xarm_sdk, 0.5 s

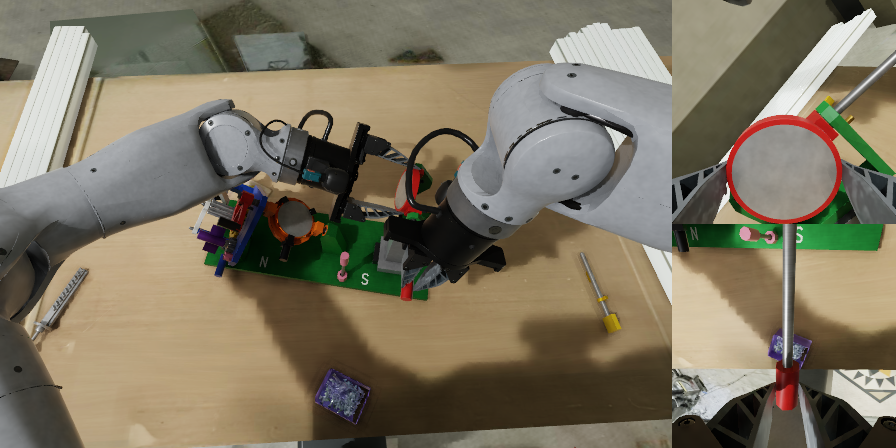R 263 -89 265, -20 31 -93, -21 -94 -27, 14. L 411 -102 255, -18 -95 -26, -65 31 -69, 65. Camera 101 15 757, 46 -2 -89, -5 -100 0
right.set_servo_cartesian([263.5, -89.2, 265.0, -163.9, 14.5, -8.3])
right.set_gripper_position(140)
left.set_servo_cartesian([410.9, -101.9, 255.5, -110.4, -42.6, -176.6])
left.set_gripper_position(674)

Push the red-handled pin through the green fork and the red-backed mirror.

right.set_servo_cartesian([271.3, -90.9, 265.5, -164.2, 14.2, -8.5])
right.set_gripper_position(0)
left.set_servo_cartesian([410.8, -102.0, 255.8, -110.4, -42.6, -176.6])
left.set_gripper_position(253)
